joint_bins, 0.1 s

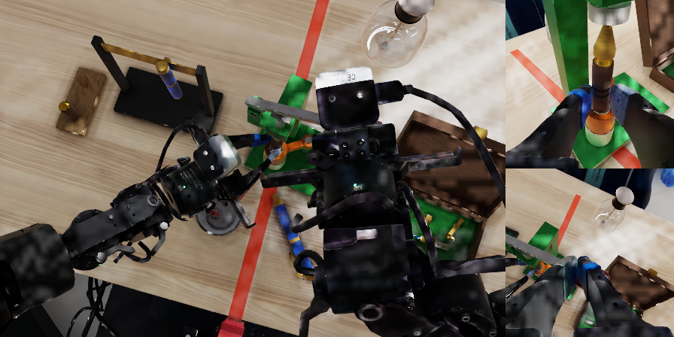R joints 53 39 -60 131 22 -44 -89, 321 -70 312, 76 11 -64, 33 -91 23, 0. L joints -17 -25 59 61 -29 -5 -27, 328 6 102, 71 -68 -19, -69 -72 -1, 16. Camera 135 -21 818, 21 6 -98, 27 -96 0

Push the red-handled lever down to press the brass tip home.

128 128 128 128 128 128 128 0 128 128 128 127 128 128 127 0
